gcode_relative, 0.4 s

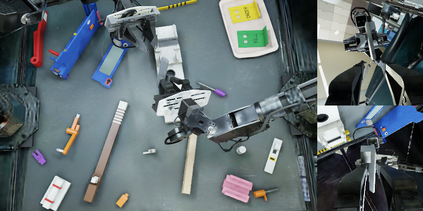R 51 -9 165, 72 47 -51, -25 86 45, 9. L 134 21 181, -90 -42 -4, 40 -83 -39, 22. Camera -199 8 874, 24 0 -97, -4 -100 -1

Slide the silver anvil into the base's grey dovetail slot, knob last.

T1 G91 G1 X3.5 Y7.8 Z-2.8 A-1.4 B-3.6 C4.7 S0.0
T2 G91 G1 X0.3 Y-0.1 Z0.2 A0.2 B0.2 C0.1 S21.9
